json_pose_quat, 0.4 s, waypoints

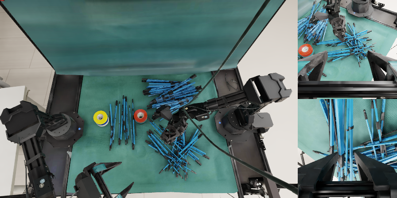R -97 -96 107, -30 19 -94, 57 -75 -33, 24. L -258 96 365, 49 -76 -43, -84 -54 1, 70. Camera -287 19 980, 43 -2 -90, -4 -100 0
{"right": {"position": [-0.097, -0.096, 0.107], "rotation": [0.140, -0.928, -0.325, 0.113], "gripper": 0.024}, "left": {"position": [-0.258, 0.096, 0.365], "rotation": [0.258, 0.746, -0.401, 0.465], "gripper": 0.070}}

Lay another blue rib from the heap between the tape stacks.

{"right": {"position": [-0.098, -0.093, 0.148], "rotation": [0.165, -0.923, -0.341, 0.067], "gripper": 0.000}}
